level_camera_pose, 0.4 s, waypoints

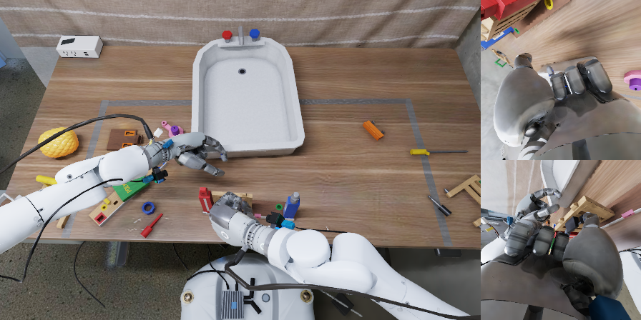R -28 737 259, 5 50 86, 100 3 -7, 43, tips -52 -136 235, -50 -191 235, -20 -142 134, 1 -143 131, 21 -149 123. L -60 736 358, 60 72 -35, 9 37 92, 42, tips -68 140 220, -68 192 221, -32 149 122, -11 151 120, 9 156 112. Camera 845, -1 89 46, 100 1 0
R493684315505550586600503493043t500500500i500500500m500500500r500500500l500500500 L485684339560572465509537592042t500500500i500500500m500500500r500500500l500500500

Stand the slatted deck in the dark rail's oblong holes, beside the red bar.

R493685315505550587600503493000t500501500i500501500 L485684339560572465509537592044i500499500
